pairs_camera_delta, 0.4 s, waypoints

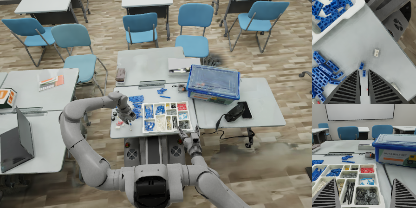R 219 158 1205, -6 -59 80, 100 -6 4, 119. L -215 142 1367, 3 53 85, -59 69 -42, 17. Camera 1271, -3 -53 -85

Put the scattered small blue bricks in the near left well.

L: position x=-12 y=+0 z=+6 rotation rx=-0.1 ry=+0.6 rz=+0.2 grip=+1
